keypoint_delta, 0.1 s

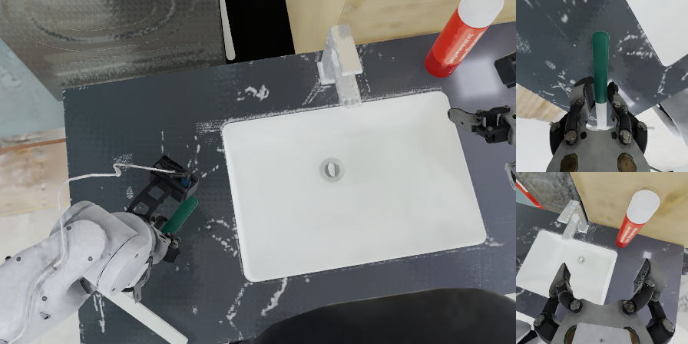R 331 712 321, -36 59 73, 89 -1 45, 120. L -154 868 135, 14 97 20, 83 0 -56, 22. Camera 928, 0 96 27, 100 0 0

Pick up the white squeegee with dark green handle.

L505500498487499505528499485
